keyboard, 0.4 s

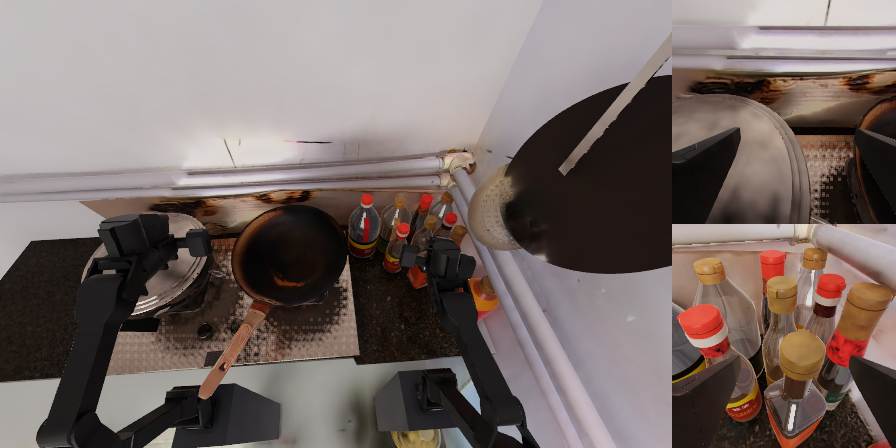R 271 650 417, 22 44 87, 97 -1 -24, 82. L -394 528 393, -5 49 87, 100 0 6, 86. Camera 885, -1 79 62, 100 2 0

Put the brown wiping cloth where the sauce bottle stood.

R> a1 s7 q1 x1
